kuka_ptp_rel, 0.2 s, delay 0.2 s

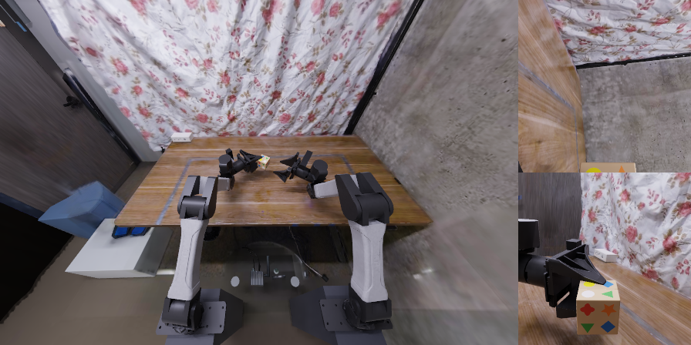R joints 4 133 74 69 -54 1, 543 -66 121, 51 85 10, 84 -52 13, 74. L joints -7 148 99 53 45 -86, 590 28 125, 61 -79 5, -12 -3 99, 46. Camera 11 36 644, 69 0 -72, -2 -100 -1

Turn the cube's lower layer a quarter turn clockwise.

R: PTP_REL {A1 -0.23, A2 -0.23, A3 -0.28, A4 0.37, A5 -0.28, A6 0.06}
L: PTP_REL {A1 0.00, A2 0.00, A3 0.00, A4 0.00, A5 0.00, A6 -0.05}
L: GRIP(29.8)
